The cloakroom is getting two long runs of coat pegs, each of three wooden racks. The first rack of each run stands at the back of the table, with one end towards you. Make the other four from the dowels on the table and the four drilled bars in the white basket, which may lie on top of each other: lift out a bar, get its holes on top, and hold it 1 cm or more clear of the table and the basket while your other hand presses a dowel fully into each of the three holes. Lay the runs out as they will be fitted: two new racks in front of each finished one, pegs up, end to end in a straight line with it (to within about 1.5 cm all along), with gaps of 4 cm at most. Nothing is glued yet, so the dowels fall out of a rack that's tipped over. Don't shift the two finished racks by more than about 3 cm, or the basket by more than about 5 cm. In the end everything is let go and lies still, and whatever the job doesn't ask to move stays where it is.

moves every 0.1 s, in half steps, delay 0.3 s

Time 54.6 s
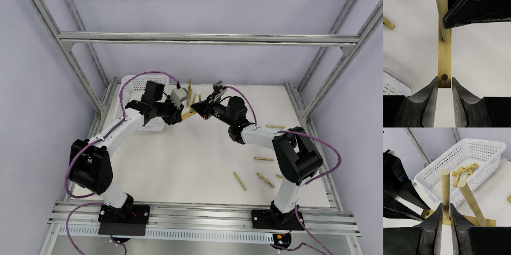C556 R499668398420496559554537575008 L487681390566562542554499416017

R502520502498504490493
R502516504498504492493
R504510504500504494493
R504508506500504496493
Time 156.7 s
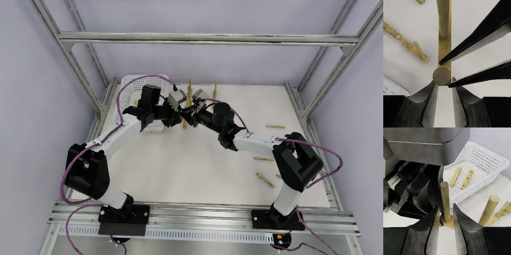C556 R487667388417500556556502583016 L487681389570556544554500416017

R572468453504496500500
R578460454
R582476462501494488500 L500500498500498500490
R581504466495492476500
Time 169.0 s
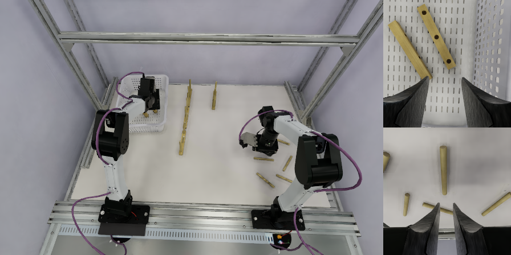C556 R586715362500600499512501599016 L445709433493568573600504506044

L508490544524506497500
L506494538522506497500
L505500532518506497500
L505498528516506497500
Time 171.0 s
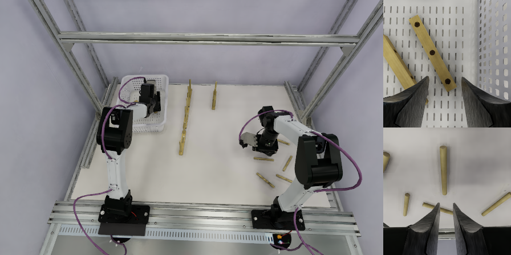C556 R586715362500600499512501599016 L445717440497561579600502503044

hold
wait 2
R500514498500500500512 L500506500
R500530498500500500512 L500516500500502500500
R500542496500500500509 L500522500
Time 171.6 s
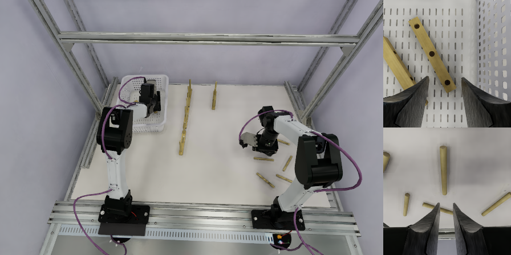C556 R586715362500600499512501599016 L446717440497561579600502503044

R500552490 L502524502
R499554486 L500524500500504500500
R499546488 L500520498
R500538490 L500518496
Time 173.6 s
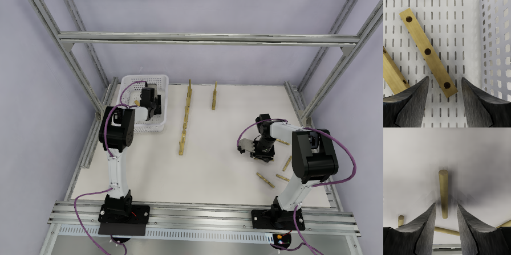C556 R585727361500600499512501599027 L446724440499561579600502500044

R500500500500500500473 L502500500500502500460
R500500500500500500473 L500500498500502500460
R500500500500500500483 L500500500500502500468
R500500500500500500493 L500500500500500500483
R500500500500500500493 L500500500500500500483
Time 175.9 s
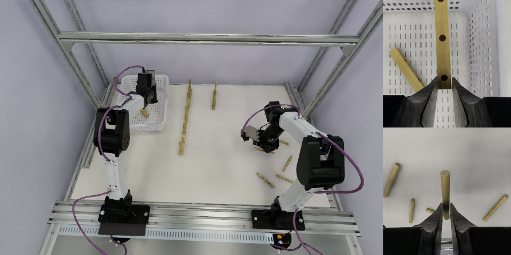C556 R582710363482598500519503598008 L446702442500562578600501499018

R459408518512520545493 L545370434506530500490
R459402520514520549493 L561372427510540498490
R461414514512516541493 L559394433512538497490
R459416512512516543493 L569432423506542498490
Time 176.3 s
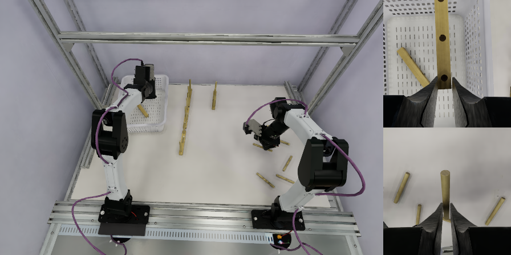C556 R578702365465594505526505596008 L447691438503565576600502495018

R457414512512516543493 L572464417500546500490
R463418512512516539493 L565478425498540500490
R461412516514516541493 L566472421502542498490
R457408518514516543493 L568462421506544498490
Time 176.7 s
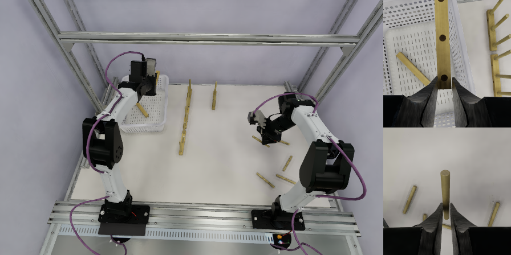C556 R573695366449586510533508594008 L454680430517560578597501478018

R461414516514514539493 L563460427506540496490
R457410520514516541493 L569458427508544496490
R453408520516518543493 L571466425508546496490
R455412520516516539493 L561476427506540498490
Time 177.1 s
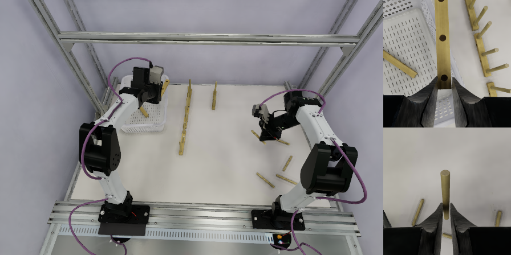C556 R569688368437576516538512592008 L462682420531563571592500460018

R451410526518516543493 L567478423506544496490
R445412529518516545493 L569476423508546496490
R449424526516514541493 L563476429508540496490
R437426527514516543493 L567476425508544496490
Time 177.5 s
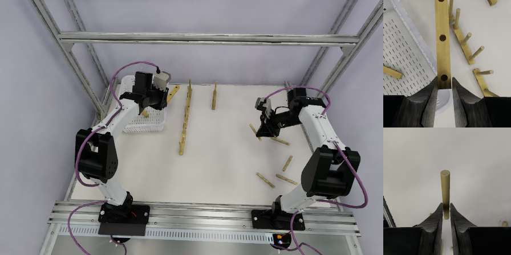C556 R564681370427565523543517589008 L470682411544562565583499445018

R427424531514516547493 L569476423510546494490
R433430529514512539493 L557476433508538494490
R426426535518512541493 L551476438508534494490
R422422544520514543493 L548472448508532494490
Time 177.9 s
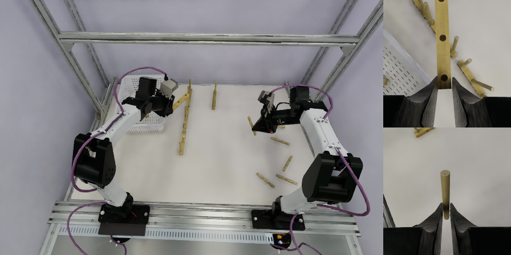C556 R559676373421553531548522585008 L476683403554562557573499432017

R426430537518512539493 L540472452508528494490
R420420542520512541493 L534472458508524494490
R420410550524516543493 L528474465506518494490
R428416543524514539493 L525472469506514496490
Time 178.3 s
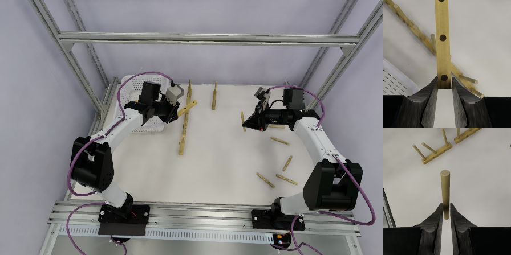C556 R548673376416538539551531580008 L483684395563561548561499421017

R426414547524518541493 L521472475506512496490
R426406553526522543493 L517470477506510496490
R434414551526522539493 L513472481506508494490
R433428559524522539493 L511472481504508494490
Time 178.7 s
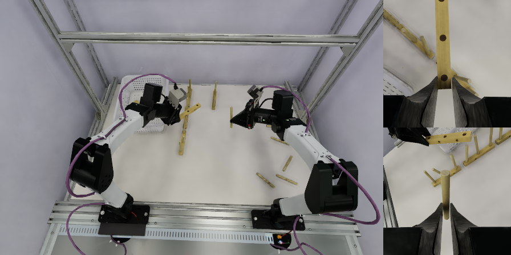C556 R536668380413523543549538579008 L485684393565561545557499418017

R435436569524522539493 L511472481504508494490
R447440565522520535493 L511470483506506494490
R449446568524518535493 L509472486504506496490
R455440570528516533493 L507482488
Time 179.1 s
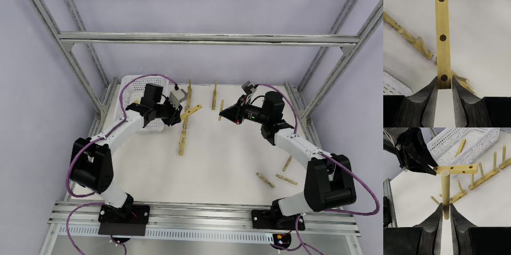C556 R525663387414507550548541577008 L486684392566561544556499417017

R467436560529514529493 L506496492
R467436558529514525493 L502506498
R470424551531512523493 L500506500
R470422551533512521493 L498504500
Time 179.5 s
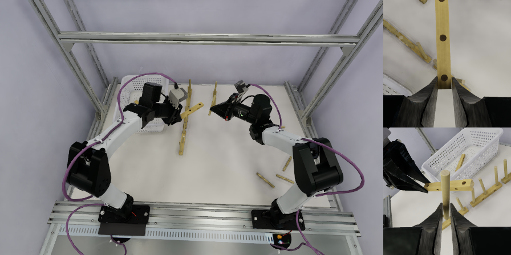C556 R518667394416500554548545575008 L487680391569558544554500416017

R478438541525512513493
R487452531518512507493
R493456522516512505493 L500502504
R495458520516512503493 L500500506
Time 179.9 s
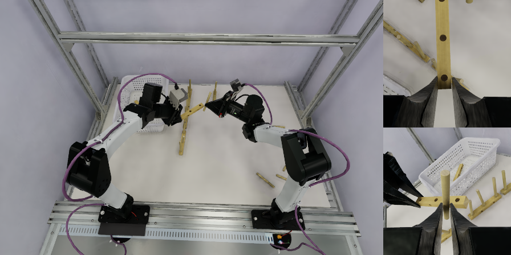C556 R513668401418493556548545575008 L487681390569558543554499416017

R493464520514510501493 L500500506
R493470520512510499493 L500500506
R493474520512510497493 L500500506
R493474520512510495493 L500498506
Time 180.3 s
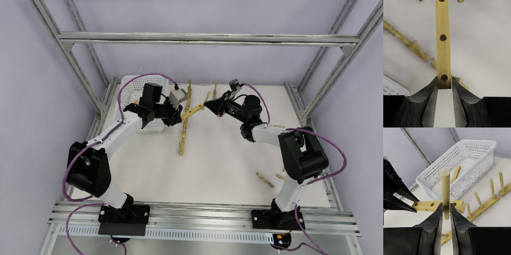C556 R513668401419493559550545574008 L487681390569559543554499416017

R495468518514508497493 L500498504
R495462518516508499493 L500498504
R495456516516506501493
R495454516518506503493
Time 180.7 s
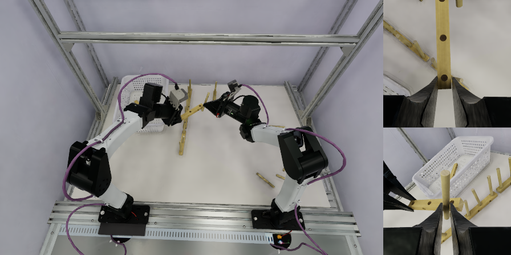C556 R513671402420497560552546572008 L487681390569559543554499416017

R495452516518504503493
R495452516518504503493
R495456514516504503493
R496468508512504503493
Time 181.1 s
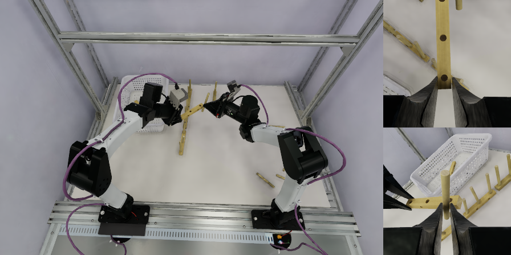C556 R513671402421498561554545571008 L487681390569559543554499416017

R498482502508502502493
R500492500
R502494500
hold
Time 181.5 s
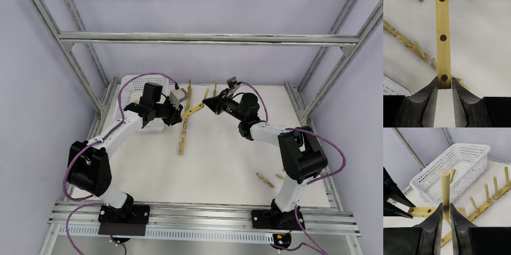C556 R512666404422493562554541573008 L487681390569559543554499416017

hold
hold
hold
hold
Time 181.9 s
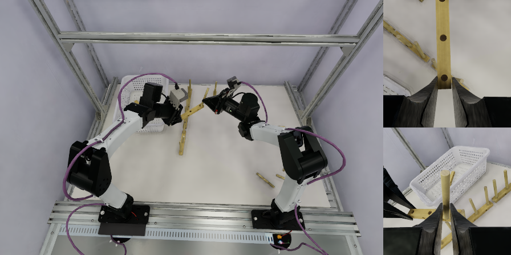C556 R512666404422492562554541573008 L487681390569559543554499416017

L500502500500500502490
L500504498498504504490
L498506498496506506490
L498508496496506508490
L496510490494506508490
L495512488494504506490
L495510488494502504490
L498508490
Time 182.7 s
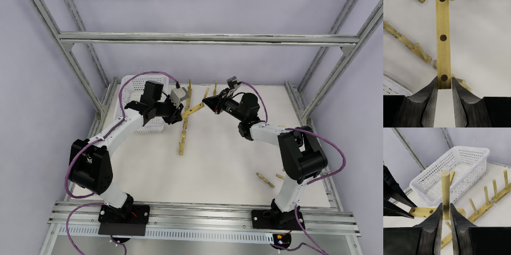C556 R512666404422492562554541573008 L487680391568560542552501415017

L498508490
L500506492
L500504494
hold
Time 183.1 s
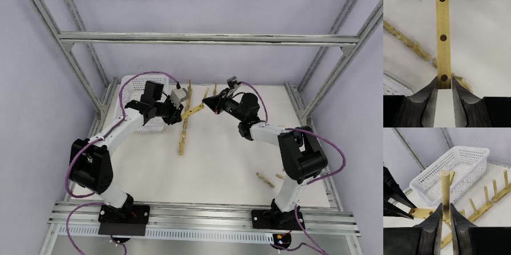C556 R512666404422492562554541573008 L487681390568562541552500414017

hold
hold
hold
R498504500498502500493
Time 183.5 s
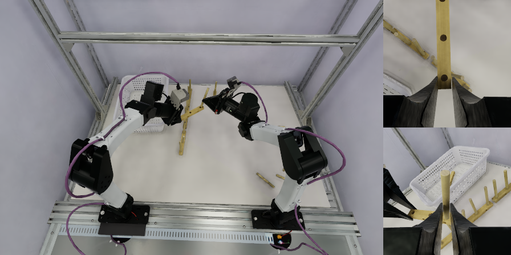C556 R512666404422492562554541573008 L487682390567562540551499414017

R496508502498504498493
R494514502496506496493
R494520502494508494493
R492520500494506494493
R492522500496506492493
R492522500496506492493
R494522500496506492493
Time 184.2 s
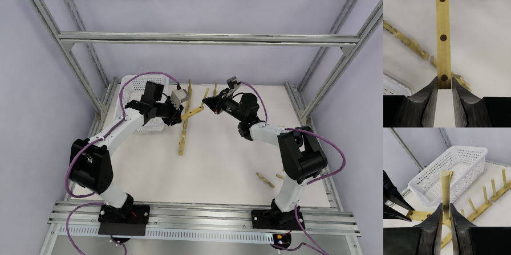C556 R511667405423494564556541571008 L487682390567562540551499414017

R494522500496504492493
R494518498496504494493
R496514498498502494493
R496512498
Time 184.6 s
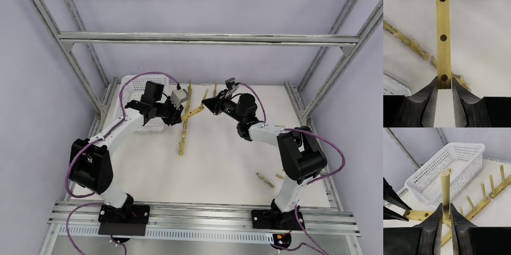C556 R511669405425497566559541569008 L487682390567562540551499414017

R494508496
R494508498
R494508498
R496508498
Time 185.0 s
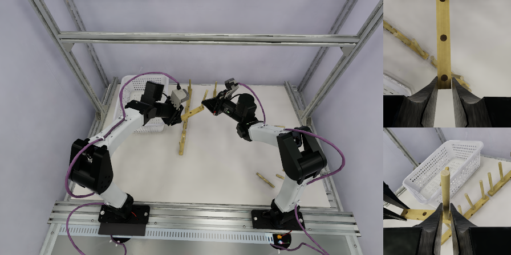C556 R511670405425498566560541569008 L487682390567562540551499414017

R496508498
R498506498
R498506498
R500506498
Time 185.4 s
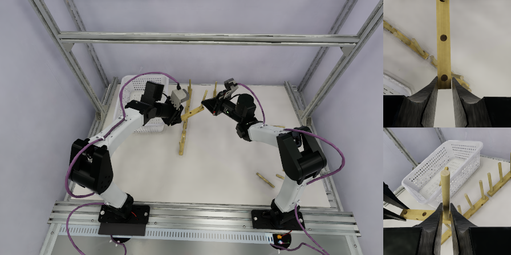C556 R511670405425498567560540569008 L487682390567563540551499414017

R500504498
R500504498
R500504498
R500504498
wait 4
L502496502
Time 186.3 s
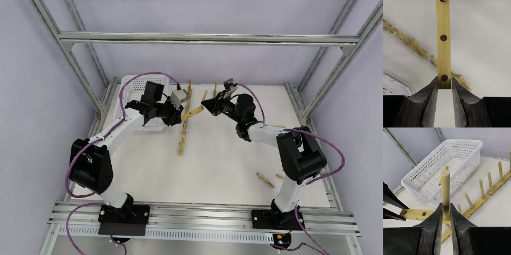C556 R511670405425499567561540569008 L487682390567563540551499414017

R500502500502500498493 L502496502
R502504502 L502496502
R502504502506502494493 L502496502
R504504504508502492493 L500496502
R504504504512502489493 L502496502
R506506506512502489493 L502496502
R502506502519498483493 L502496502
R498506496527492477493
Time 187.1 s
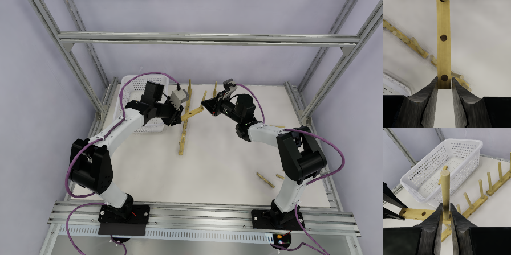C556 R510670405425499566561537570008 L486682389567563540551499414017

R494504492533488472493
R491504488537484470493
R489502486539482470493
R489502484541480470493
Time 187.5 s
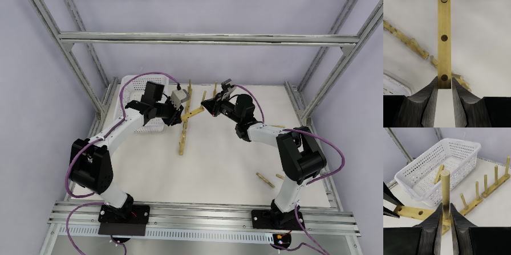C556 R510671405424499565562528573008 L487682390567563540551500414017

R491500488531484479493
R494498490521490487493
R496498494512494493493
R496498496508496498493
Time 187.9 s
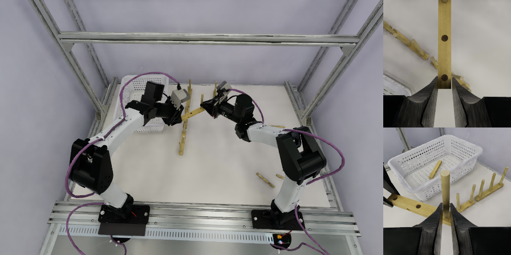C556 R509672403419500558558504581008 L487682390567562540551500414017

R498498496
R498498498
R498498498
R498498498
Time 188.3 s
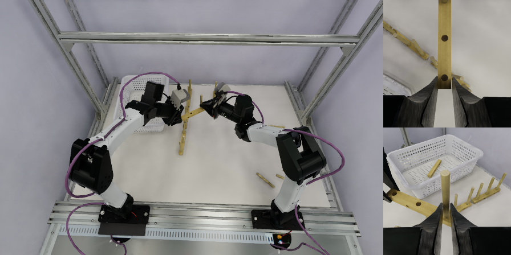C556 R508672403418500557557499582008 L487682390567562540551500414017

R498496498
hold
hold
hold
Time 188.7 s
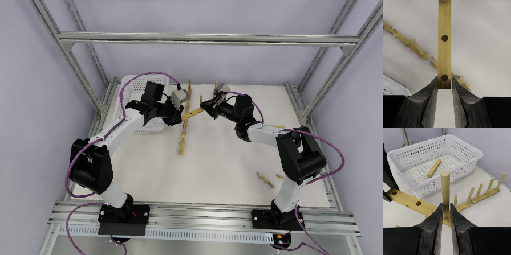C556 R508672403418500557557499582008 L487682390567562540551500414017

hold
R500498498500498502519
R498498498500498502519
R498498498500498502517
R502502502
R504506504
R504508506
R504508504
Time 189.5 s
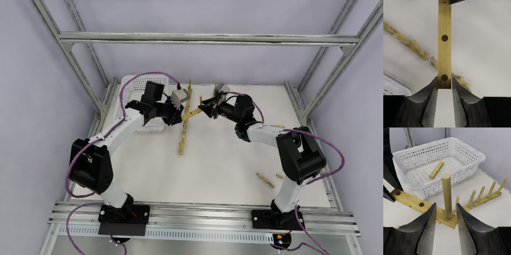C556 R508671402416498554554497584026 L487681390568562540551500414017

R504506506
R504506504
R510506498
R518506493
R541502478
R560488465
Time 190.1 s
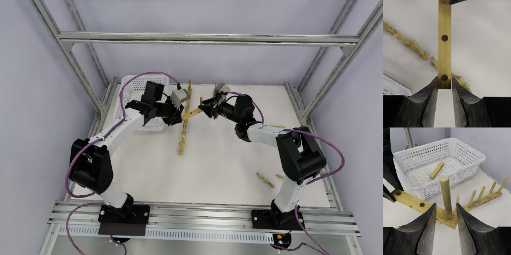C556 R508671402416498554554498584026 L487681390568562540551500414017

R578478452500502496500
R582470444500502492500
R573478441495500486500
R565508437485498475500
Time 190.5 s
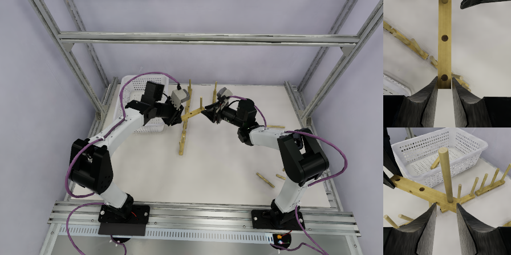C556 R515676397417503556556501583026 L487682389567563539551499414017

R563536435476498465500
R548544448477498469500
R551558444470498465500
R555564437466498462500
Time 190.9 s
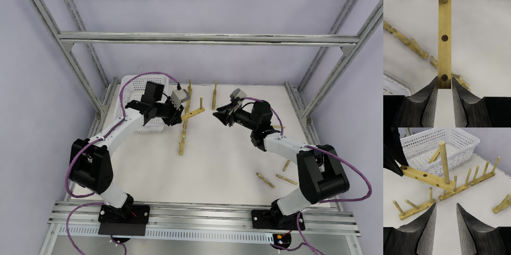C556 R525671390419509558559500581026 L487682389567563539551499414017

R550556446472498467500
R553544441472500465500
R557538443474500463500
R550530454478500467500
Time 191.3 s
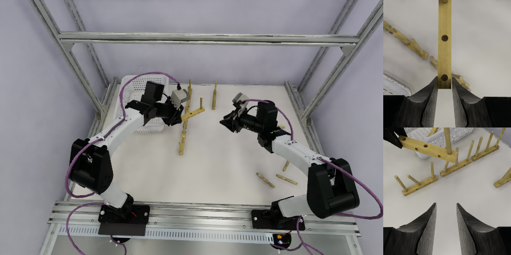C556 R532679382423530556560504580026 L487682389567563539551499414017

R558524453480500465500
R562522449478500465500
R552514458483500469500
R558516451480500467500
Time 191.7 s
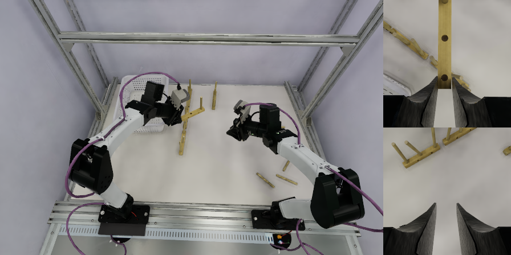C556 R538685375428546552561506579026 L487682389567563539551499414017

R560520447478500465500
R552514456483500471500
R558516451481500469500
R562518447478500465500
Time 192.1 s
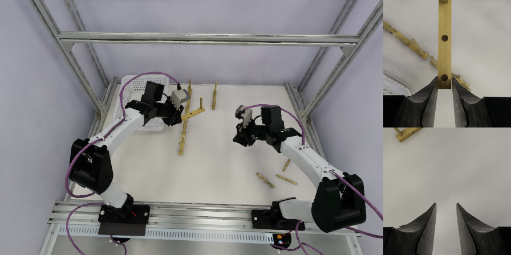C556 R545690369436561546563507578026 L487682389567563539551499414017

R554512455483498471500
R558516451481500469500
R562520447478500467500
R554514453483498471500
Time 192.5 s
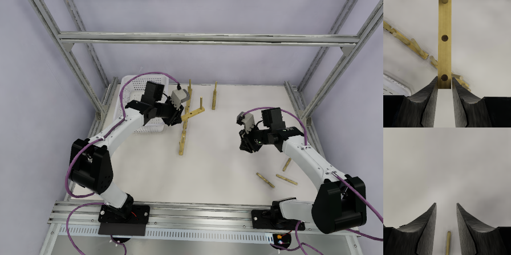C556 R553696361448577538565507575026 L487682389567563539551499414017

R558520447479498469500
R561526443476498467500
R556524449479498471500
R561532441474500467500
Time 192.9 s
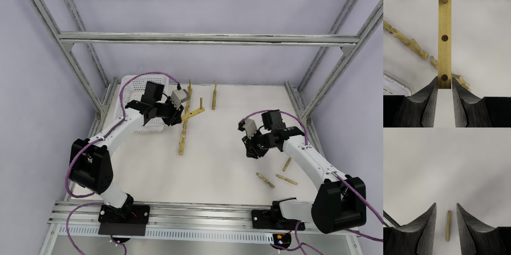C556 R560700354460586530567505574026 L487682390567563539551499414017

R565542433468500465500
R559542433469500469500
R559544433467500470500
R555540437469498471500
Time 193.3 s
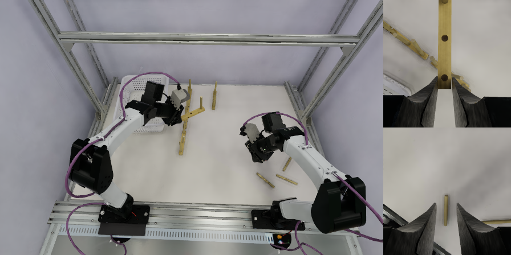C556 R567704349472593524569502572026 L487682390567562540551499414017

R551538440471498473500
R544530448475498477500
R538522452477498481500
R532518458479498483500
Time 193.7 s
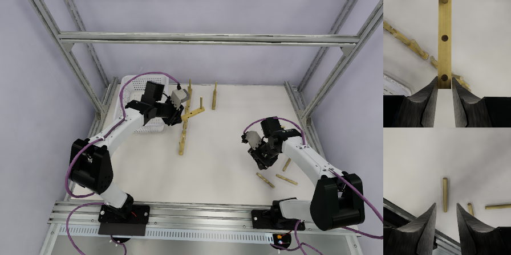C556 R574710343485598514571501571026 L487682390567562540551499414017

R530516459479498485500
R528516459479498487500
R526514461479498489500
R522510465482498491500
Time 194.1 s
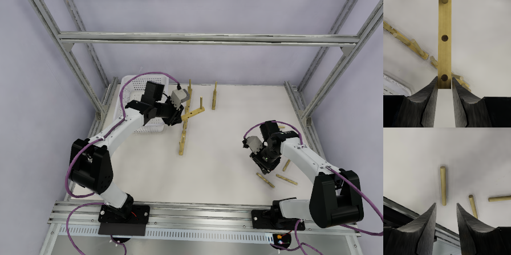C556 R578713340493599509571499570026 L487682390567562540551499414017

R520510465482496491500
R520510463482496491500
R518510463482496493500
R515506467484496493500
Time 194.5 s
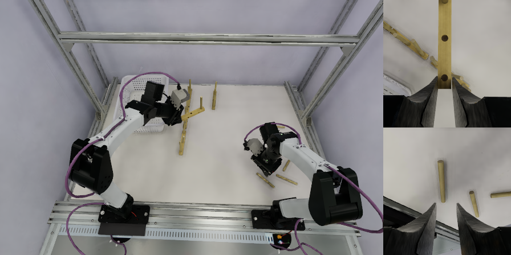C556 R579714338496600507572498570026 L487681390567562540551499414017

R513502471486496495500
R511502473486496497500
R509502474486496497500
R509502474486496499500
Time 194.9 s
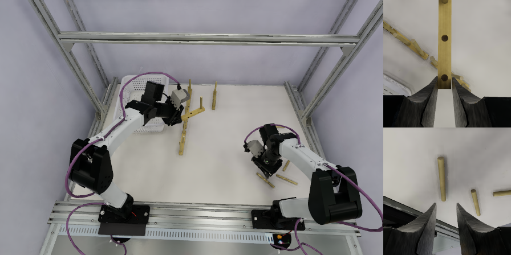C556 R581715337498600505572498569026 L487681390567562540551499414017

R507500478488496499500
R505500482490496498500
R503500488494498498500
R502500494
